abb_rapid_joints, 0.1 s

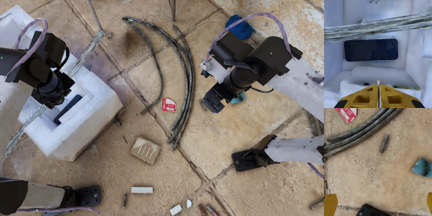R joints 32 78 79 -82 0 0, 210 -223 211, 14 9 -99, 53 -85 0, 94. L joints -23 96 101 -87 -16 -62, 311 272 233, 22 22 -95, 65 -76 -3, 1. Camera -3 -1 796, 33 -4 -94, -21 -98 -3
T_ROB_R: MoveAbsJ [31.6,78.1,79.1,-82.0,0.0,-0.1], vmax, fine, tool0;
T_ROB_R: g_MoveTo 93.8;
T_ROB_L: MoveAbsJ [-23.0,96.4,100.6,-87.2,-16.4,-61.8], vmax, fine, tool0;
T_ROB_L: g_MoveTo 1.3;

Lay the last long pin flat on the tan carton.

T_ROB_R: g_MoveTo 93.7;
T_ROB_L: MoveAbsJ [-29.7,91.1,96.2,-87.3,-15.6,-59.1], vmax, fine, tool0;
T_ROB_L: g_MoveTo 0.0;
